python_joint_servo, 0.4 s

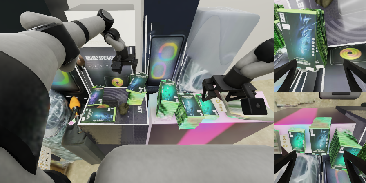R joints -39 114 -22 -147 -22 -55 -52, 320 -235 220, 10 0 -99, 0 100 0, 89. L joints -75 19 -51 -47 -59 -87 -40, 552 117 178, -1 -14 -99, 23 96 -14, 89. Torso joints 529. Base. Camera 65 60 520, 70 0 -72, 0 -100 0
right.servo_j([-0.683, 1.992, -0.387, -2.570, -0.389, -0.963, -0.903])
right.gripper.move(0.089)
left.servo_j([-1.307, 0.339, -0.893, -0.827, -1.022, -1.511, -0.701])
left.gripper.move(0.089)
torso.move(0.529)
base.move(0.000, 0.000, 0.000)

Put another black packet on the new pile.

left.servo_j([-1.337, 0.228, -1.097, -0.813, -1.065, -1.392, -0.537])
left.gripper.move(0.090)
base.move(0.000, 0.000, -0.002)
